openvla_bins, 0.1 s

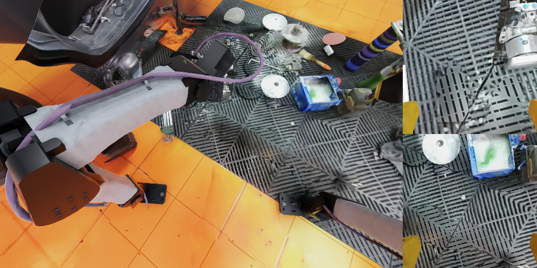R 438 -88 286, 3 -15 99, 100 5 -3, 94. L -3 -159 488, 0 -30 95, 100 5 2, 94. Camera 574, -3 -30 -95

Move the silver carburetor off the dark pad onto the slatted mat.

128 128 128 128 128 128 255 142 126 137 132 128 127 255
